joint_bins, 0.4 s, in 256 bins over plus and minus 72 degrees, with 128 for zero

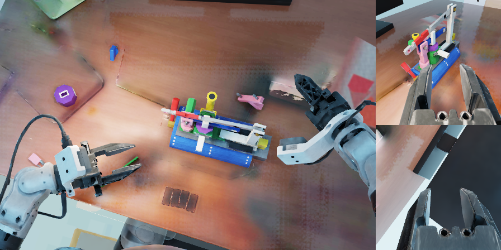R joints -91 -69 111 11 -12 -18 -11, 394 -124 185, 66 58 -48, 9 57 82, 35. L joints 35 55 16 -30 -49 2 -48, 197 131 155, 55 -82 -15, -82 -56 5, 32. Camera 97 3 961, 22 6 -97, 26 -96 0

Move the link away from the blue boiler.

133 133 125 131 172 138 155 110 128 128 128 128 128 128 128 99
